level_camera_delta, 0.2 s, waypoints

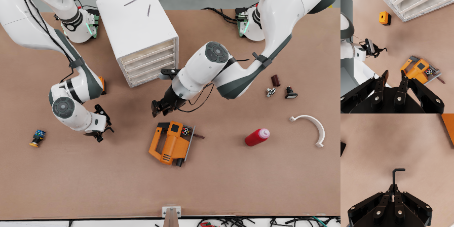R -353 953 235, -2 100 0, 66 1 -75, 8. L -47 747 269, -47 87 -17, 82 50 29, 44. Camera 1010, -1 94 34, 100 1 0

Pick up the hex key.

R500485500500500498492 L500500500500500500501
